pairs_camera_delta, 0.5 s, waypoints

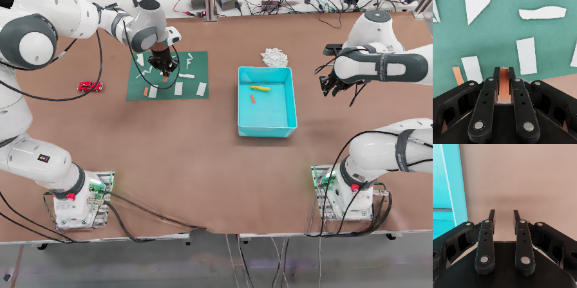R 449 -201 1023, 2 44 90, 100 -2 -2, 29. L -229 -322 1186, -1 42 91, 98 19 -8, 13. Camera 1028, -2 -43 -90

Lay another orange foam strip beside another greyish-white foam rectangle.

R: position x=+0 y=+0 z=+0 rotation rx=+0.6 ry=-0.4 rz=-0.1 grip=+1 | L: position x=+8 y=+24 z=+64 rotation rx=-0.6 ry=-3.2 rz=-10.4 grip=-13
